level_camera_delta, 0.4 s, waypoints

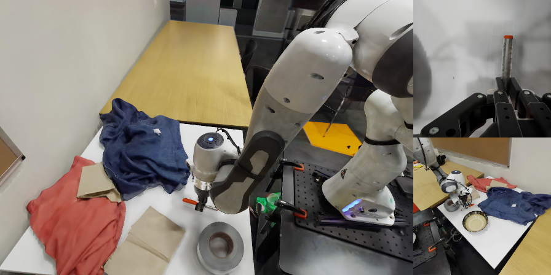R 45 702 382, 2 100 1, -27 2 -96, 11. Camera 734, 6 68 73, 100 -9 0

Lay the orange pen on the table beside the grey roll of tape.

R497515499499502502489
